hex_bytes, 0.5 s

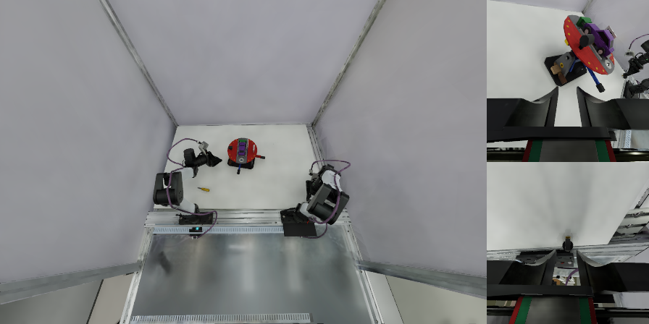R 396 921 248, -3 99 -11, 99 1 -16, 43. L -183 854 501, 78 25 57, 61 -50 -62, 37. Camera 970, -2 87 49, 100 2 0

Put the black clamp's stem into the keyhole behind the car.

7FB80187180480C800829800800800800800800903
